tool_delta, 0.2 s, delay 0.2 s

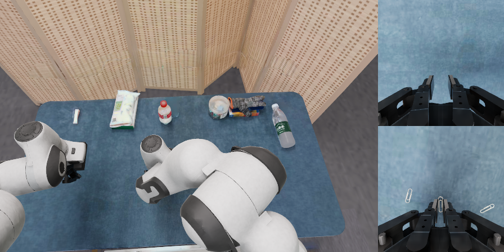R -110 1049 337, 1 100 0, 97 -1 25, 9. L -410 898 302, 0 100 0, 9 0 -100, 24. Camera 1084, 1 87 49, 100 -1 0

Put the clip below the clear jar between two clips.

R502492508501501500501 L500500500500500500499
